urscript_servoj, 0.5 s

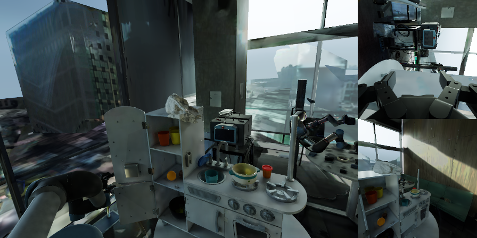R joints -119 5 43 -198 -156 -62, 477 677 -91, 97 -13 -21, 21 -2 98, 73. Camera -84 -367 585, 77 60 -24, 60 -80 -7
servoj([-2.0749, 0.0895, 0.7548, -3.4480, -2.7188, -1.0808])
rq_move(37)

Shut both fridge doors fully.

servoj([-2.0817, 0.0867, 0.7717, -3.4760, -2.7181, -1.0868])
rq_move(157)
